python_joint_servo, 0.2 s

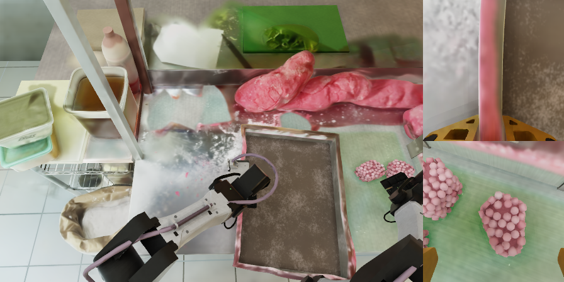R joints -47 93 54 -15 15 18, 246 -552 84, 21 -59 -78, -94 -35 0, 94. L joints -50 108 69 -28 -8 -45, 289 -81 38, 36 -20 -91, -9 -98 18, 14. Camera 58 7 851, 45 0 -89, -1 -100 -1
right.servo_j([-0.822, 1.625, 0.948, -0.256, 0.257, 0.311])
right.gripper.move(0.094)
left.servo_j([-0.879, 1.887, 1.203, -0.489, -0.139, -0.794])
left.gripper.move(0.014)

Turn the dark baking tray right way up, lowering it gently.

left.servo_j([-0.876, 1.927, 1.138, -0.359, -0.207, -0.868])
left.gripper.move(0.040)
